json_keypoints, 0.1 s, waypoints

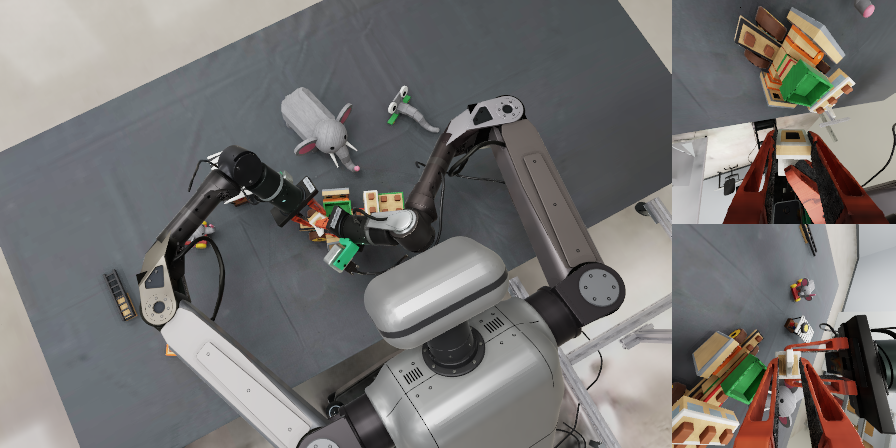R 352 54 228, 50 54 -68, 60 36 72, 21. L 381 62 212, -47 -38 -80, 18 -93 33, 31. Camera 151 139 1281, 18 -10 -98, -49 -87 0
{"right": {"points": [292.7, -10.3, 310.3, 340.0, 46.7, 213.7, 364.6, 61.5, 243.2]}, "left": {"points": [437.3, 106.7, 307.7, 385.6, 37.9, 220.3, 376.4, 85.1, 203.4]}}

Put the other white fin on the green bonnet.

{"right": {"points": [295.5, -7.9, 306.8, 342.4, 49.4, 210.2, 366.8, 64.1, 239.5]}, "left": {"points": [437.1, 107.0, 308.3, 384.0, 43.8, 219.0, 377.0, 79.9, 206.1]}}
